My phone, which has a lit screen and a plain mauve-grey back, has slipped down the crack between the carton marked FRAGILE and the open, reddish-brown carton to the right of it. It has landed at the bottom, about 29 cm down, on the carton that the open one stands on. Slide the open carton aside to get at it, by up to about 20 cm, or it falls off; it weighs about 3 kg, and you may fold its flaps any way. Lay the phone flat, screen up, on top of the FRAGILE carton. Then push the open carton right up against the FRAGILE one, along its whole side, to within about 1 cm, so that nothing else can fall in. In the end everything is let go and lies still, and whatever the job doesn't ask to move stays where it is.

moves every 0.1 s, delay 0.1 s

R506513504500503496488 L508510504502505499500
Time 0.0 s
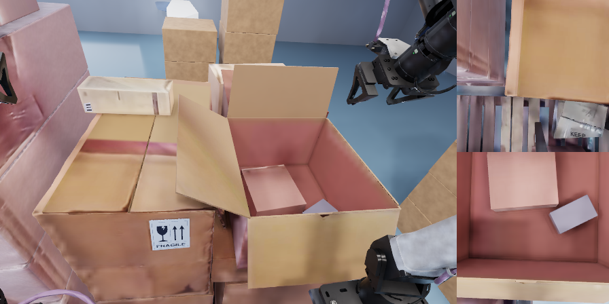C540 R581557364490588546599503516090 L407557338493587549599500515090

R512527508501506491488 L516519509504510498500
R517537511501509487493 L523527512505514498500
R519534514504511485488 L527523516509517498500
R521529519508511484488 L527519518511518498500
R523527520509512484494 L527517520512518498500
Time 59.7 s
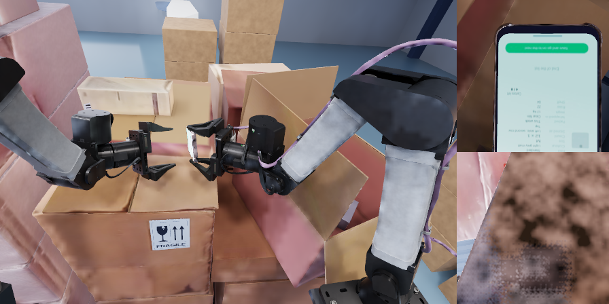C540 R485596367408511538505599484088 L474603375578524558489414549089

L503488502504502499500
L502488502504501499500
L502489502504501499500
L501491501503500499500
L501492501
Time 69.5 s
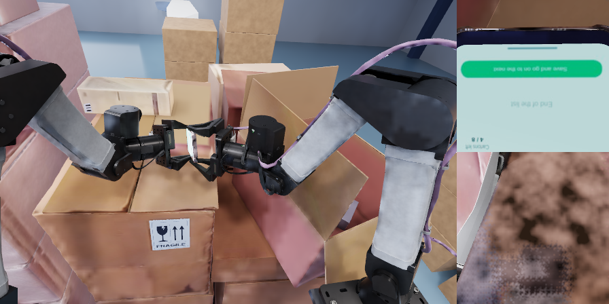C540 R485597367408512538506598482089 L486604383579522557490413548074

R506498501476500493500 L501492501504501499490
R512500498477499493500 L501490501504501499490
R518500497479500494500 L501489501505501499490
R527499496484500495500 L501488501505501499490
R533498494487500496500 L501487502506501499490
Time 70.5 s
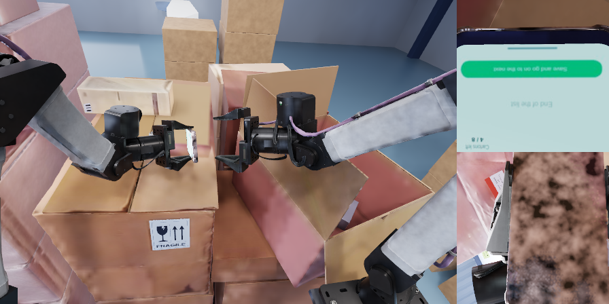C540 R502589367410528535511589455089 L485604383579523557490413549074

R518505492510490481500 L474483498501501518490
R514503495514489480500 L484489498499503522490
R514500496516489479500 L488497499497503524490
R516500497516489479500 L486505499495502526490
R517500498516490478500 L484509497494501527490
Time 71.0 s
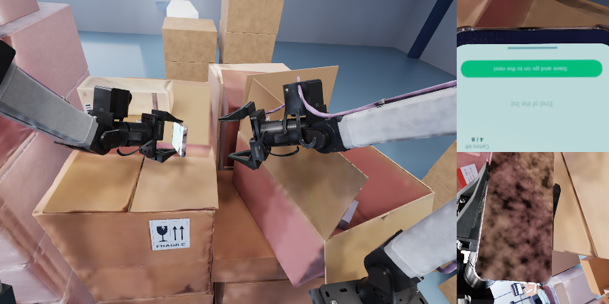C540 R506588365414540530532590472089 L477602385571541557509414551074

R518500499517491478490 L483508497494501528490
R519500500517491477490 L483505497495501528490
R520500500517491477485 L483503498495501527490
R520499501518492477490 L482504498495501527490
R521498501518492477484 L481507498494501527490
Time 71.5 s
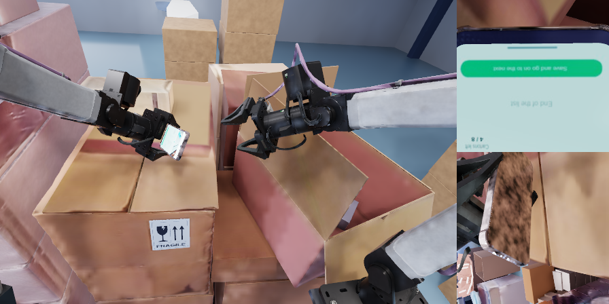C540 R510586366421553530554584496073 L471606386553566553536426557074

R521498500518492477489 L481511497493501528490
R520496501518491477484 L481516497491500528490
R520496501518491477490 L480519496490500529490
R520495500518491477485 L478519495490499529490
R519495499518491477489 L477517496490499529490
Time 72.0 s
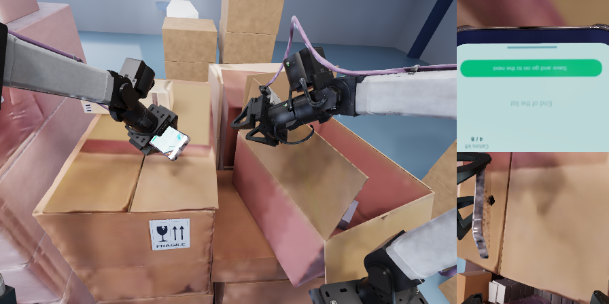C540 R516584368432563536572566519048 L467609388530583548557444561074

R518494498518490477484 L476515496491499529490
R518493499518491477490 L476514496491499529490
R518492500518491478485 L476514495490499529490
R518492500518491478489 L476514495490499530490
R519491500518491478484 L477513494490498530490
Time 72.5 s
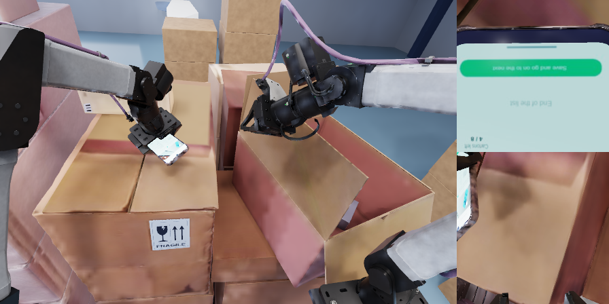C540 R520583369443570544582541540023 L462614390502591541570469565074

R518490501518491477489 L476513492490498531490
R518489501518491477485 L476520491491499525490
R518489501518491478490 L475526491493499519490
R516492500513494483500 L477522491494499513490
R513494499508496489500 L482523491495499510490
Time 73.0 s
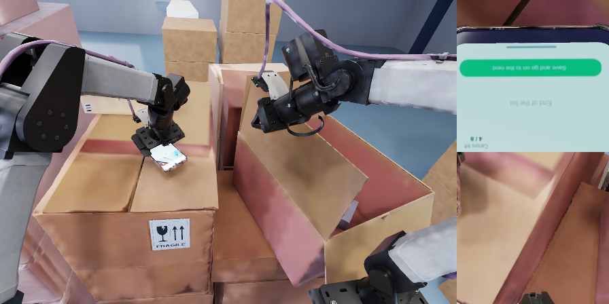C540 R524580370454571553582511556000 L459621391479591535575491566074

R509497498503498493500 L485523493496499507490
R507499497501499495500 L486524493496499506490
R507499497500500496500 L487522493496499506490
R506498497500500497500 L487519493496499506490
R506498497 L487516492497499505490
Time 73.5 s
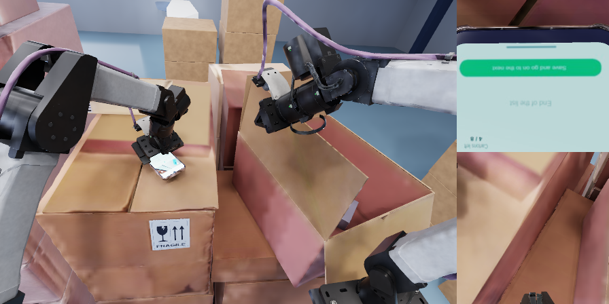C540 R525579371457571556581503558000 L458627390477591534575495566074

R505498496 L487514491496499505490
R505498496 L487515490496500505490
R505498497 L488514491496500505490
R505498496 L488515490495500505490
R505498496 L488513491495499505490
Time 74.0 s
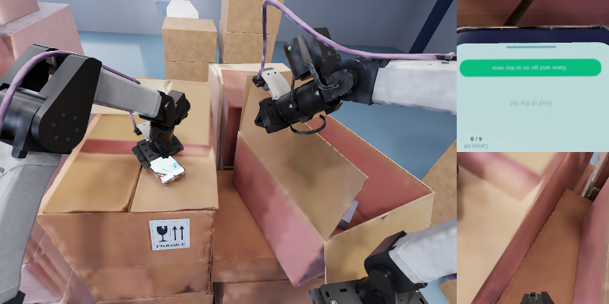C540 R525579371457571556581503559000 L458630390477591534575495566074

R505498496 L488511491495499505490
R505498496 L488508491496499505490
R505499496 L488506492496499505490
R505498497 L488506492496499505490
R503497498 L488506492496499505490
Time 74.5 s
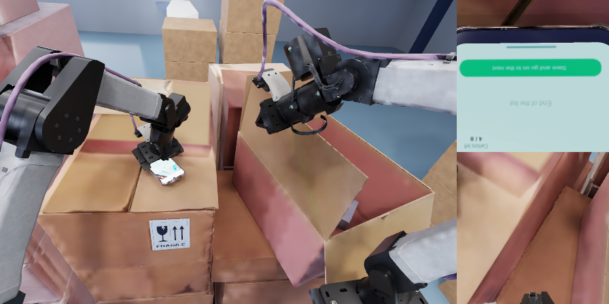C540 R526579370458572555581502558000 L458632389476592533575496566074

R502497499 L488505492496499505490
R502498499 L488506492496499505490
R501497500 L489505492496499505490
R501497500 L489504492497499504490
R501497500 L490504492497499504490
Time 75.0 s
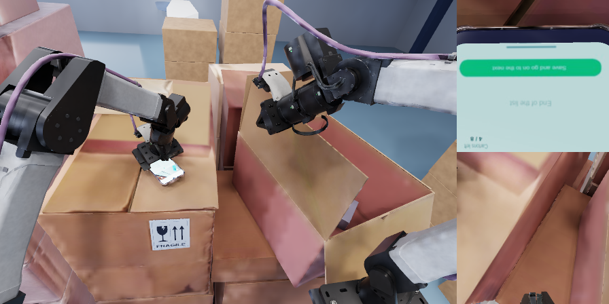C540 R526579370458572555581502558000 L457632389476591532575496566074

R501497500 L490504492497499504490
R501497500 L490503493497499504490
R501497500 L490503493497499504490
R501498500 L490503493497499504490
L490503493497499504490
L490503493497499504490
L491503493497500504490
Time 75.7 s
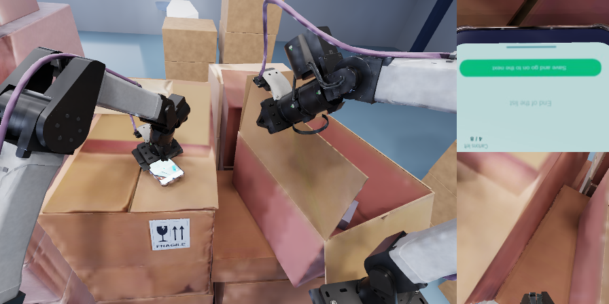C540 R526579370458572555581502559000 L457633389475591532575497566074

L493503494497500503490
L496503495
L498502496
L498502497
L498502497
L498502497
L498502497
R511497508496502507500 L499502497499500501515
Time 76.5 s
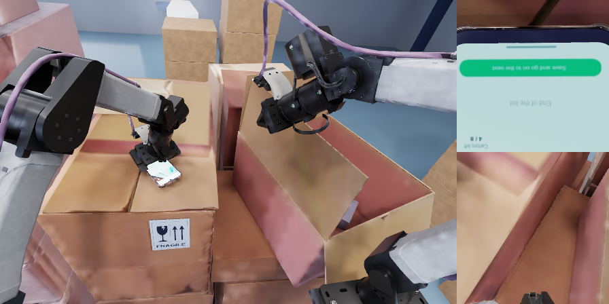C540 R527579370458572555581502559000 L455633388473591531575500567074

R521494515493503514500 L499501498499500501515
R526493518491503518500 L499486497499500500512
R520492514491500520500 L499472497
R510492509491497521500 L499458497
R507492509491496521500 L496445496
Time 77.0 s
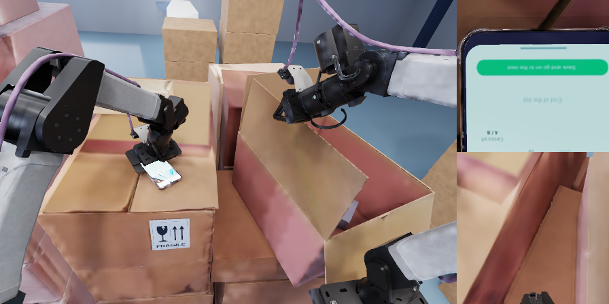C540 R538577376454570555585517550000 L454632387471591529575503567088

R508493511491496521500 L493437494503500498500
R508496512490497521500 L490436490503500498500
R509497511490497521500 L485444485
R509497511490497521500 L481451481
R510495512490497521500 L477457477
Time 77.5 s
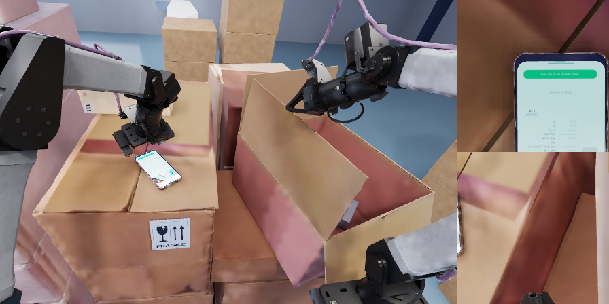C540 R545574382441562551580539546000 L449614385471591530574501567089

R510494512490497522500 L476461473
R511495511489498522500 L477464473
R511496510488498522500 L478464473499502498500
R511497509488498522500 L479464473499502497500
R511498509488498522500 L479465473500503497500
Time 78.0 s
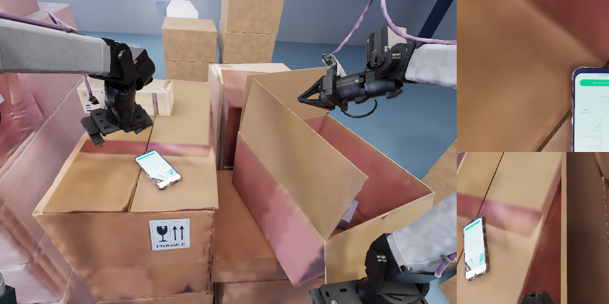C540 R553571389430552549571558540000 L438600376469590530573502568089

R511499508488498522500 L480466472499503497500
R509502507488498523500 L481467472499503496500
R507504506488498523500 L482467473499503496500
R506505505489498523500 L482468472499503496500
R505517506491495523500 L491478479499503496500
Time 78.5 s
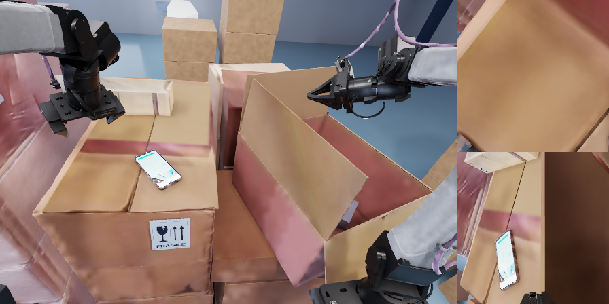C540 R560571394421541546557576531000 L426587367468590530573503569089

R503530506493492523500 L500488486499504496500
R501536503493490520500 L507496493499504496500
R494543496494490518500 L509498496500503495500
R489541491497489517500 L508497497501502495500
R485542488499489516500 L508497497501502496500
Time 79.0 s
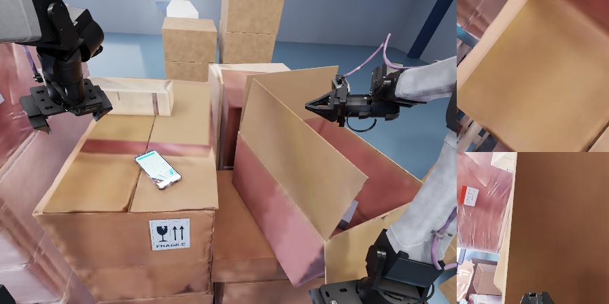C540 R561581397412528539540588527000 L422584364469590529574504568089

R488534491499491514500 L508497497501502496500
R479524487499489511500 L507497497501502496500
R466514481500486509500 L507496498501502496500
R456513476499483508500 L508496498501501496500
R465514478498486507500 L508496498502501496500
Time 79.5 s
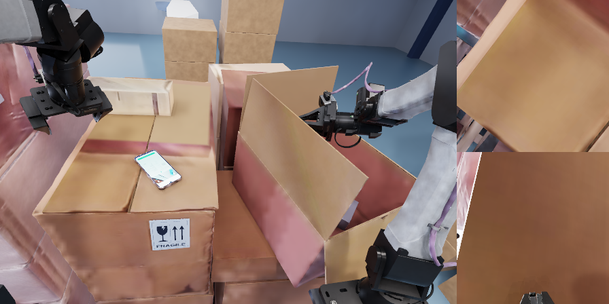C540 R555590395407520530529590532000 L423584364469591528574504567089

R474525480496489506500 L508496498502501496500
R479534481496491505500 L508496498502501496500
R490545486496495505500 L508495499502501496500
R500549491496498505500 L507495499502501496500
R512549497497501505500 L508495499502501496500
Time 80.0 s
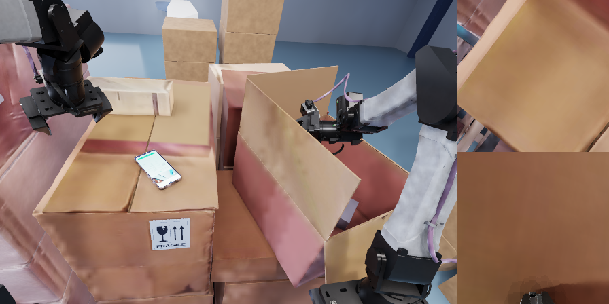C540 R546599391404518521525591534000 L423584363469591528574505567089

R512536498497501505500 L508495499502501496500
R513536497498502505500 L507495499502501496500
R511539495499502505500 L508495499502501496500
R510548494498502505500 L508495499502501496500
R508541492496501505500 L508495499502501496500
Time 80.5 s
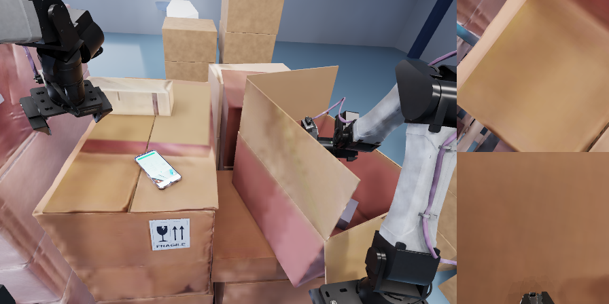C540 R551613394405518525526591533000 L423584363469591528574505567089

R504540491497499505500 L507495499502501496500
R501539490498497505500 L507495499502501496500
R500547489498496505500 L507495499502501496500
R500539490499496504500 L507495499502501496500
R499537489500496504500 L506495499502501496500
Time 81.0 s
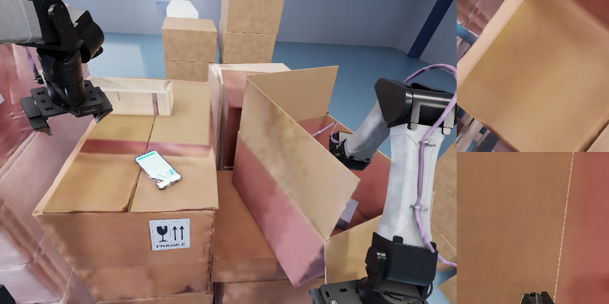C540 R552630394405518525526592530000 L423584363470591528574504567089

R498537489501496504500 L506495499502501497500
R497543487499496505500 L506495499502501497500
R496539485498496505500 L506495499502501497500
R495533484498496505500 L506495499502501497500
R496526487500496505500 L506495499502501497500
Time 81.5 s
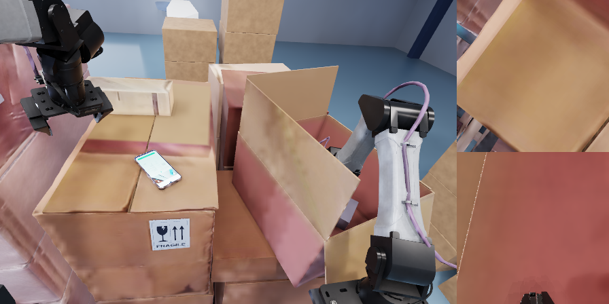C540 R552645393405519523526591531000 L423584363470591528574504567089

R496524487500496505500 L505495499502501497500
R496523485498497506500 L505495499502501497500
R496520483497497506500 L503497499
R496517483497497506500 L503499500
R496514485497497506500 L502499500
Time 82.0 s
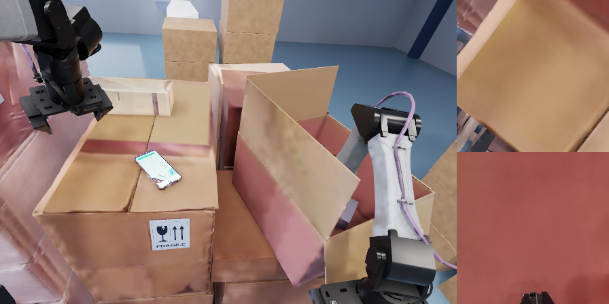C540 R552652394405519523526591533000 L424583363472591530575501567089

R496513485497497506500 L502499500
R495514484497497506500 L502499500
R495515483496497506500 L502499500
R495513483496497506500 L502499500
R495509483496497506500
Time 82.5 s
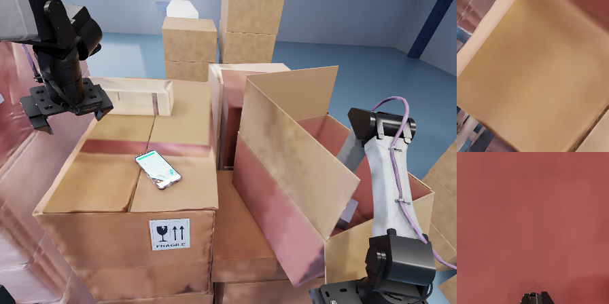C540 R552656394404519523526590534000 L424583363472591530575501567089

R495506483496497506500
R495505483496497506500
R495505483496497506500
R495505483496497506500
R495505482495497506500
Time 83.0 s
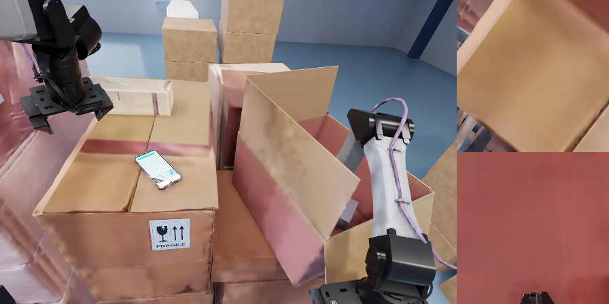C540 R552656394404519522526590535000 L424583363473591530575500566089

R495506482495497506500
R495506482494497506500
R495506482494497506500
R495506482494497506500
R495506481494498506500
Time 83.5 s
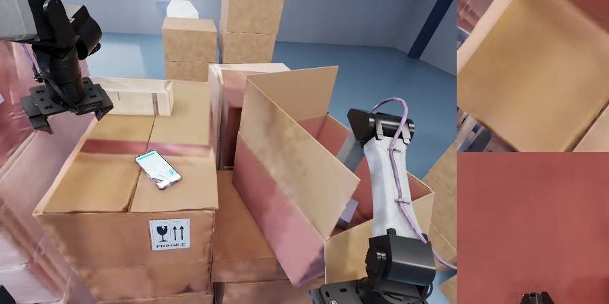C540 R552656394404519522526589536000 L424583363473591530575500566089

R495506481494498506500
R495506481494498506500
R495506480493498507500
R495507479492498507500
R495507479492497507500
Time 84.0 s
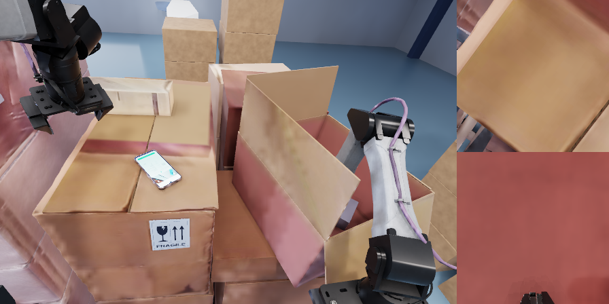C540 R552656395404519523526589538000 L424583363473591530575500566089

R495507478492497506500
R495507479492497506500
R495507480493498506500
R495506481494498506500
R495506482494498506500
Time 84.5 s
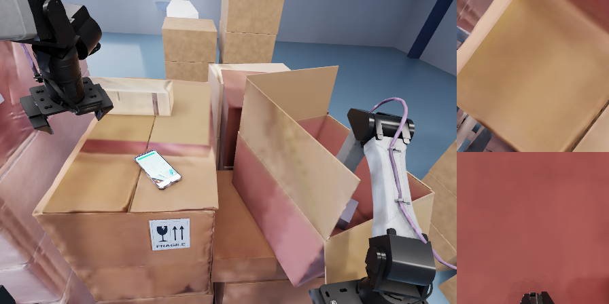C540 R552656394404519522526589537000 L424583363473591530575500566089

R495507480493498506500
R495507480492498506500
R495507480492498506500
R495507480492498506500
R484506478492497507500
R474504476492496507500
R468500470492492509500
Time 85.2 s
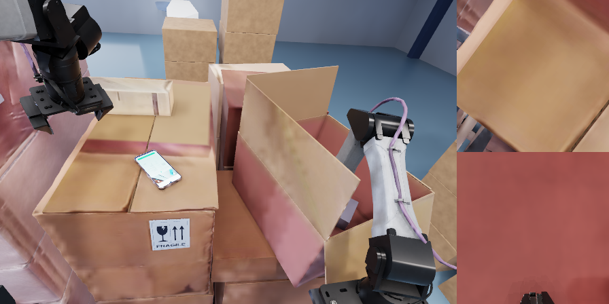C540 R551656395404518522526589537000 L424583363473591530575500566089

R468496468493489510500
R472492468493487511500
R467491462493484512500
R460491462494481512500
R453490463495479512500
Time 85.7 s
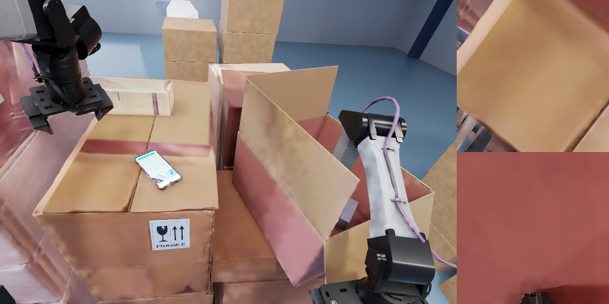C540 R546655393403517520523590537000 L424583363473591530575500566089

R447490465496477511500
R441490467497476510500
R438491467496476509500
R439493466496477509500
R435492466496475509500
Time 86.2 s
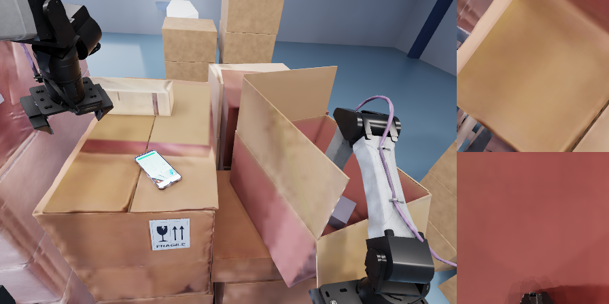C540 R542653396403516515521589540000 L424583363473591530575500566089

R431490460495474509500
R439489461495477509500
R446493460495479509500
R443491454493477510500
R443490459494478509500
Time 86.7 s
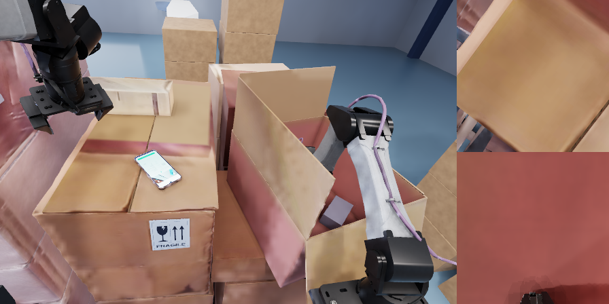C540 R536652399402517511520587544000 L424583363473591530575500566089

R441489455494477509500
R441488460494477509500
R431484452493474510500
R433483451493474510500
R449486459493479509500
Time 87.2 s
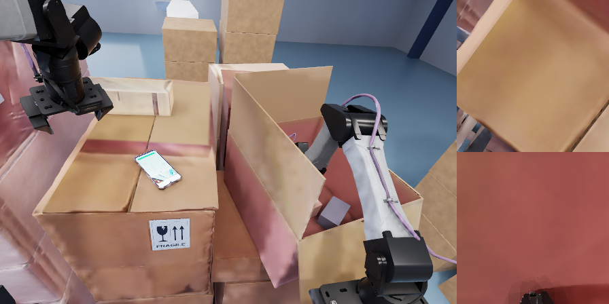C540 R530651400402518507519586547000 L424583363473591530575500566089

R452487464493480508500
R446486467495479508500
R439485470497478508500
R435485472500478508500
R435487472500478508500
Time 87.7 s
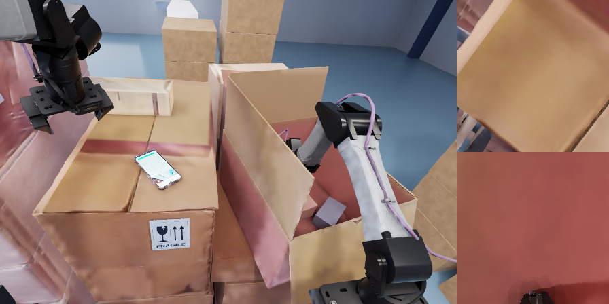C540 R525649401402519502518587545000 L424583363473591530575500566089

R438490473500479508500
R435490467499477508500
R436489471500478508500
R438491468500480507500
R435491468500479507500
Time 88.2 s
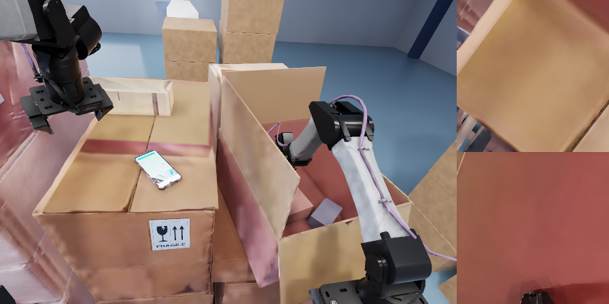C540 R520648405402519498515587547000 L424583363473591530575500566089

R436490468501480506500
R429488463501478507500
R439488465500480507500
R448490463500482507500
R453492464500483507500
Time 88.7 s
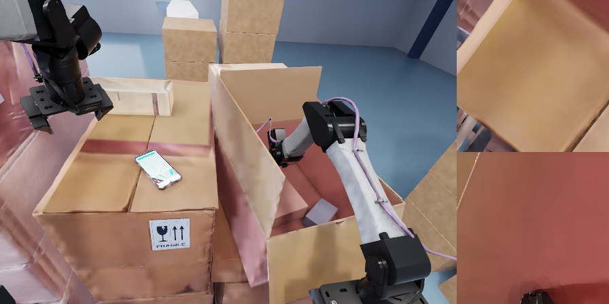C540 R514647407402519495515586549000 L424583363473591530575500566089

R452492466500482507500
R449491467500482507500
R447490468501482507500
R445488469503482507500
R444487469504482507500
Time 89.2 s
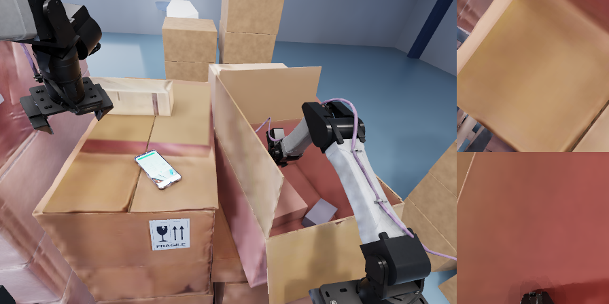C540 R513647407402519493514588546000 L424583363473591530575500566089

R445487469505483507500
R445485468507483507500
R445484468507483507500
R445484468507483507500
R500500500500500500500
hold
R497499498
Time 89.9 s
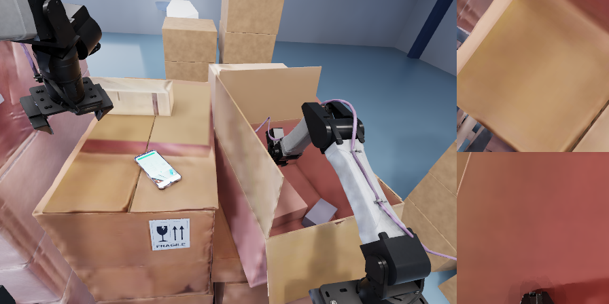C540 R513647407402519492514589544000 L424583363473591530575500566089

R496499496
R497500494
R497500493
R497500493
R497500493
R497500493
R497500493
R497500493
R497500494
R497500494
R497500494
R497500494
R497500494
R497500494
R497500494
R498500494
R498500494
R498500494
R498500494
R498500494
R498500494
R498500494
R508502483
R518502472
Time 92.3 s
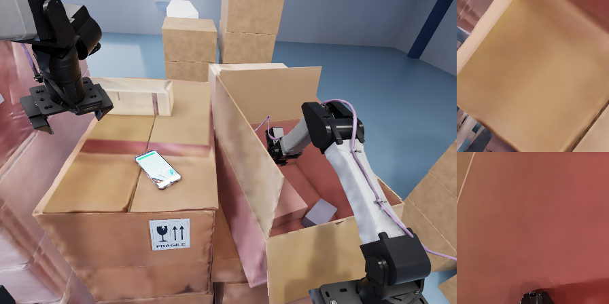C540 R513647407402520493514588546000 L424583363473591530575500566089

R526501464497499501500
R524500474
R523500475498501502500
R523500475499502502500
R525500469499503502500
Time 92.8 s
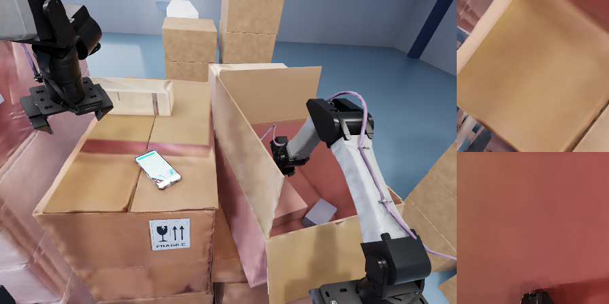C540 R518648393402518489512590541000 L424583363473591530575500566089

R520498480501503502500
R520498482503503502500
R520500481503504502500
R523501474501504502500
R519501480501503502500
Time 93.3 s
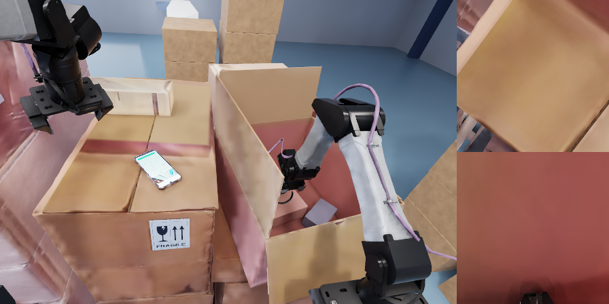C540 R523648377402517488511592536000 L424583363473591530575500566089

R518501481502503502500
R518500478502504502500
R520503470500504502500
R517504478500504502500
R502501492502503502500
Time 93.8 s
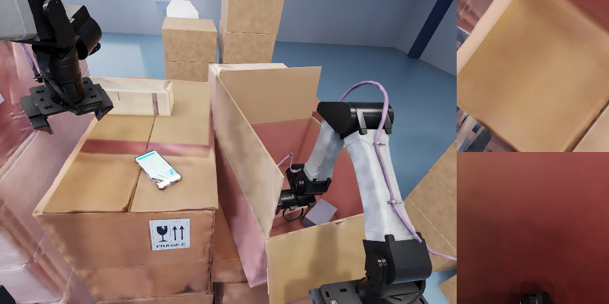C540 R527649363402515489510594533000 L424583363473591530575500566089

R488498500502503501500
R483492502503500503500
R478488500505495505500
R473485498507490507500
R469483496509486509500
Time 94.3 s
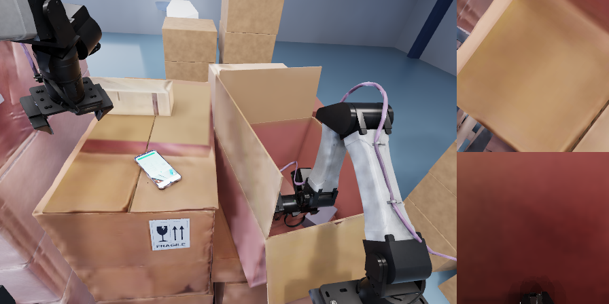C540 R527648361401515493512594533000 L424583363473591530575500566089

R470485498509486509500
R471486500508487508500
R471487501507487508500
R466486503508486508500
R464486503509486508500
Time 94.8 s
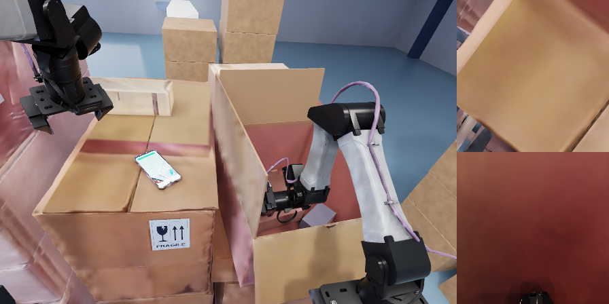C540 R522648361402515488510593536000 L424583363473591530575500566089

R461485507509486507500
R464488507509487506500
R461487509510487507500
R458486516512487507500
R452484517515487507500
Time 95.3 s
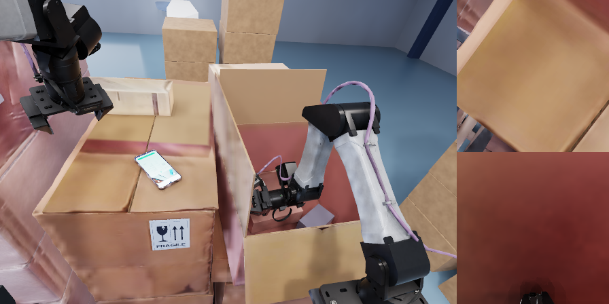C540 R518647359403513482507594533000 L424583363473591530575500566089

R453483527517488507500
R455484524517490507500
R457482534519492507500
R457484533519492507500
R457481544521494508500
